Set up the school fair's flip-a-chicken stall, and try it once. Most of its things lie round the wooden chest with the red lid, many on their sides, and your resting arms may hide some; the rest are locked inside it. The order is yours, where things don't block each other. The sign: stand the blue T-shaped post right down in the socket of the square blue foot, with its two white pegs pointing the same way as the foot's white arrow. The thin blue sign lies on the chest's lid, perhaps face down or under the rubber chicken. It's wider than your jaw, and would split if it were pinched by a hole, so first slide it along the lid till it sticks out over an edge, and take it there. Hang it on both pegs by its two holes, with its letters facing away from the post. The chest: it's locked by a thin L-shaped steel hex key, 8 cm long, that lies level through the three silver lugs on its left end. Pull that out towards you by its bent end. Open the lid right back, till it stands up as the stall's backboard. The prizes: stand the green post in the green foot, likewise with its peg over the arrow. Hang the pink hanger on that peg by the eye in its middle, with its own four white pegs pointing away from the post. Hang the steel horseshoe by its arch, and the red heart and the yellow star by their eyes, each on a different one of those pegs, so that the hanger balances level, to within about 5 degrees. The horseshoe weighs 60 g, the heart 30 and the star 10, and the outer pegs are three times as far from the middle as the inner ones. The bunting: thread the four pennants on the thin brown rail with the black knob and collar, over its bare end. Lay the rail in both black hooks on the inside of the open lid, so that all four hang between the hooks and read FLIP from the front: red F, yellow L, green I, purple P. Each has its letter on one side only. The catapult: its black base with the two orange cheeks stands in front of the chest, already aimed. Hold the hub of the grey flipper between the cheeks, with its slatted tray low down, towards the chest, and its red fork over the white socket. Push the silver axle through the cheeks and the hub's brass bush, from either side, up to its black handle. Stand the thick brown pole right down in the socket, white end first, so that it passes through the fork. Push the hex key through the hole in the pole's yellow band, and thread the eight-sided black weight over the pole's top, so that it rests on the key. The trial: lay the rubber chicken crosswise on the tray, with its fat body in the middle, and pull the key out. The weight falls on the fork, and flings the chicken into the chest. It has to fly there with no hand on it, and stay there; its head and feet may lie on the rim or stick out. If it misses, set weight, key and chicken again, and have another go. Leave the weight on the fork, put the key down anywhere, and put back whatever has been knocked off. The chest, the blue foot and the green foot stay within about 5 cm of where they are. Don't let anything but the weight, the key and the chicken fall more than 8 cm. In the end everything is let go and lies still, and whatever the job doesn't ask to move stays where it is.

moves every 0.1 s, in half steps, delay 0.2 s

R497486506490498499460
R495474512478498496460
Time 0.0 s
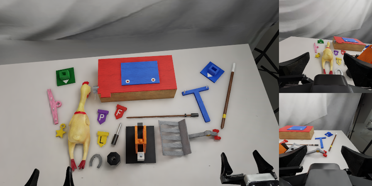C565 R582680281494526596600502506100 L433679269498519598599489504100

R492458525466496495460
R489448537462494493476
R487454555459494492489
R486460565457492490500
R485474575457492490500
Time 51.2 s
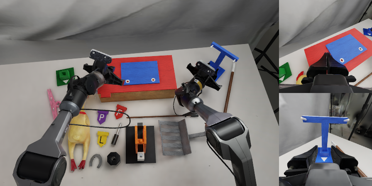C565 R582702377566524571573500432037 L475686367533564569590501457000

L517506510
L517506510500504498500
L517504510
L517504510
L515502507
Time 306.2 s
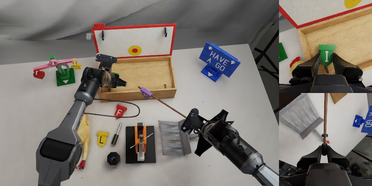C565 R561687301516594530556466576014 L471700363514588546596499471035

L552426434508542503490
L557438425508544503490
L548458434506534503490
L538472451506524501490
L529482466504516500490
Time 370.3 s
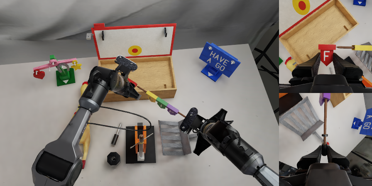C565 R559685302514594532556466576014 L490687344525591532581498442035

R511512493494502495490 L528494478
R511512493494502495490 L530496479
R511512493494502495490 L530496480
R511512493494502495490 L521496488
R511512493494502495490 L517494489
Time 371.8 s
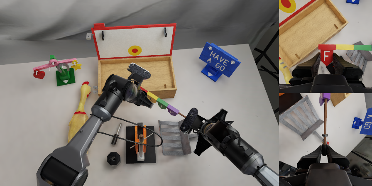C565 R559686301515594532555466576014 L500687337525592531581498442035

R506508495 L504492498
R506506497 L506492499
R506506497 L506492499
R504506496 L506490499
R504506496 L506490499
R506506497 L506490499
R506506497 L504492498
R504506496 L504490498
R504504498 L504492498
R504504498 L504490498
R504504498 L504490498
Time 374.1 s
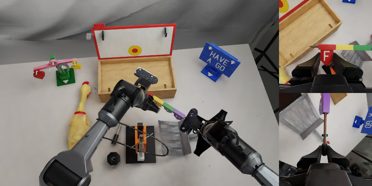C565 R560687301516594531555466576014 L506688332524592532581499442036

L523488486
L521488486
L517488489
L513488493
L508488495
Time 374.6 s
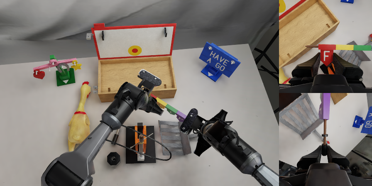C565 R560687301516594530555466576014 L508688330524592532581499442036

L508488495
L508488495
L508488497
L508488497
L508488497
L508488497
L508488497
L508488497
L506490497
L506488497
L506490497
L506490499
L506490499
L506490497
L506490499
L506490499
L506490499
L506490499
L510490495
L517490489
L519490488
L519492488
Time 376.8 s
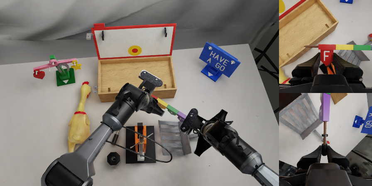C565 R560687301516594530555466576015 L509687330524591532581499441036

L511496493500500498514
L506498499500500498511
L500500502500500498505
L498506504
L498508504
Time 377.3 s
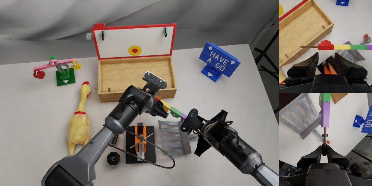C565 R560687301517594530555466576015 L512685328526591533580499441046

L496510502
L488490495
L483470486
L479462482
L478462480494498501500
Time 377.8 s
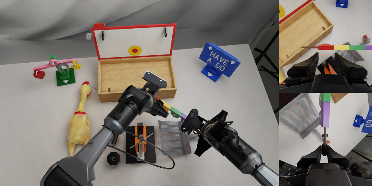C565 R560687301517594530555466576015 L512682327527590535580499441046

L483480488494498503500
L488496495494498503500
L490508499
L492514501
L492514501
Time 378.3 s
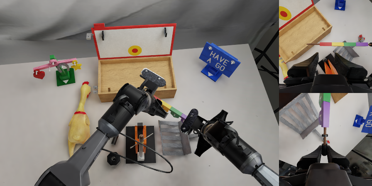C565 R561687301517594530555466576015 L510675325527590534580499440046

L492514501
L492514501
L492514501
L492514501
L492514501
L492514501
L494514501
L494512501
L470508495
L447504489
L425502479
L418498475
L420498473
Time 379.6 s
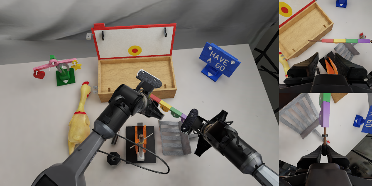C565 R560687301517594530555466576015 L504674322525591533581499441046

L423502467
L425506463
L423510459
L448510473
R496496520504498500490 L450514470
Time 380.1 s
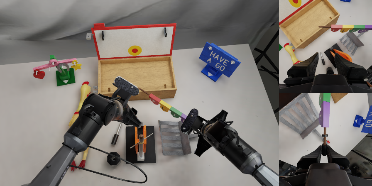C565 R560687301517594530555466576015 L487673314525591533581499441046

R493492540508498501490 L445518461
R492492545508496501490 L445518461
R490490565512494501490 L453516468
R487488579516492501490 L464516473
R488490567514492501490 L475516482
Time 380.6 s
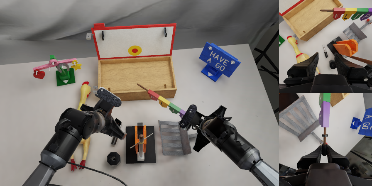C565 R559685306516593533554464576015 L477674307526591533581499441046

R488488571516490499490 L487514491
R487484577518490500490 L494510497
R490486567516490499490 L496510500
R488482569516490499490 L498510502
R485480577518488498490 L498510502
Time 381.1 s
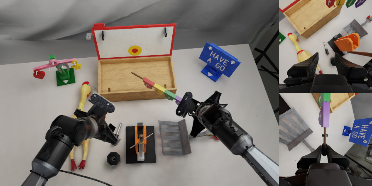C565 R556683321514589543549456575015 L474674304526591533581499441046

R488482565516490497490 L498510502
R486478569518486498490 L498510502
R483474575520484498490 L498510502
R487478563518488498490 L498510500
R484474567520486498490 L498508500
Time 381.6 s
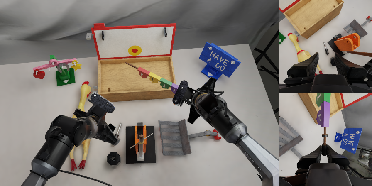C565 R553679333512584553542448574015 L474674304526591533581499441046

R482468573522484496490 L498506500
R485472563518486498490 L498506500
R480468565520486496490 L500506500
R478464570523484494490 L500506500
R481468559520486496490 L500506500
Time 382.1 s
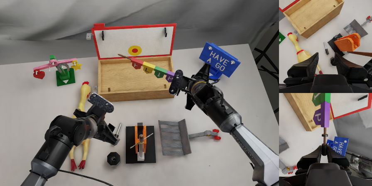C565 R550674346508577563533438571015 L474675304526591533581498441046

R479464560520484496490 L500506500
R476460566525482494490 L500506500
R479466556520486496490 L500504500
R477462560522484496490
R474456566525484494490
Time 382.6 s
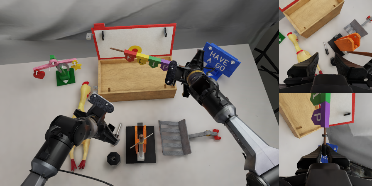C565 R545668358504568574522428565014 L474675304526591533581498441046

R477462554520486496490
R475460556523484494490
R472458564527482492490
R477464554523486494490
R475464560525486494490
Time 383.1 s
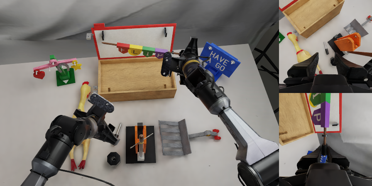C565 R540662369499557582512419557014 L474675304526591533581498441046

R474462564525486494490
R477466556522486496490
R483476553520488498490
R488482549518490498490
R490484547516492499490
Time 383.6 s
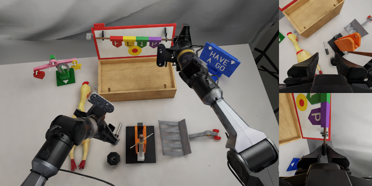C565 R535657381493546589503411546014 L474675304526591533581498441046

R492486541514492499490
R493486534512494499490
R496488528512496501490
R498490524510496503490
R498492522508496505490
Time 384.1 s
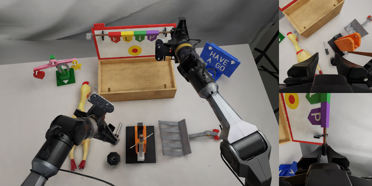C565 R533656388491539592498408539014 L474675304526591533581498441046

R500492522508498505490
R500494520508498505490
R499494516506498505490
R499492512506498505490
R499490506506498505490
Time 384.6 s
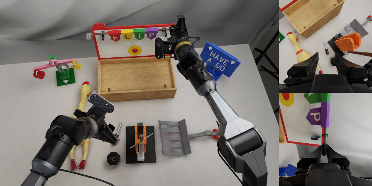C565 R533657392490536593497407536014 L474675304526591533581498441046

R500488504504498504490
R500490504503498506490
R502490502503498506490
R502490502503500506490
R500492502501500506490
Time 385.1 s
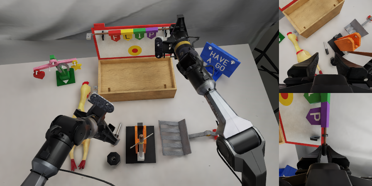C565 R533657392489535593496406535014 L474675304526591533581498441046

R500494502
R500492502
R502492502
R502494502
R502496502
